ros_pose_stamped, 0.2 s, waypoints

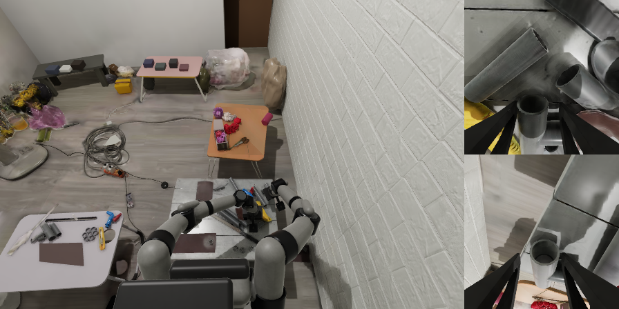R 528 -284 21, 37 -6 -93, -32 93 -18, 47. L 381 -156 14, 1 0 -100, 5 100 0, 46. Camera -119 -55 1183, 63 0 -77, -2 -100 -1
right_pose: {position: {x: 0.5276, y: -0.2836, z: 0.0206}, orientation: {x: -0.176, y: 0.965, z: -0.062, w: 0.183}}
right_gripper: {position: 0.0469}
left_pose: {position: {x: 0.3808, y: -0.1561, z: 0.0135}, orientation: {x: 0.023, y: 1.000, z: -0.001, w: 0.005}}
left_gripper: {position: 0.0463}

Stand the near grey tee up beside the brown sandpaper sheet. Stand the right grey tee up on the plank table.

right_pose: {position: {x: 0.5254, y: -0.2823, z: 0.0168}, orientation: {x: -0.175, y: 0.966, z: -0.060, w: 0.182}}
right_gripper: {position: 0.0465}
left_pose: {position: {x: 0.3806, y: -0.1578, z: 0.0129}, orientation: {x: 0.026, y: 1.000, z: -0.003, w: 0.004}}
left_gripper: {position: 0.0470}
